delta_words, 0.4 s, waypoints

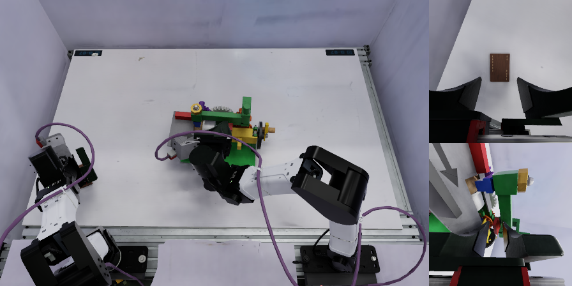R 3 800 489, -8 21 97, 16 -96 22, 31. L -435 898 388, -29 71 64, 91 0 42, 81. Camera 955, -2 88 48, 100 2 0

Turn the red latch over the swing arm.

R right 8 up 16 away 1 tipnear 2 cw 7 tipleft 21 close 1 L open 1
